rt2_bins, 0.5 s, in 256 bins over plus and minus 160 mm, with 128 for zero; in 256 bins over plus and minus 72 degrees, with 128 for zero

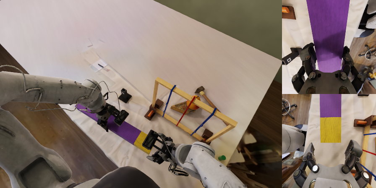R 324 70 142, -12 64 -76, 98 18 0, 105. L 283 307 110, 5 -34 -94, -99 -17 1, 83. Camera 177 17 868, 38 33 -86, 66 -75 0

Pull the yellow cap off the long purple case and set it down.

0 127 134 120 128 128 128 31 128 128 128 128 128 128 166
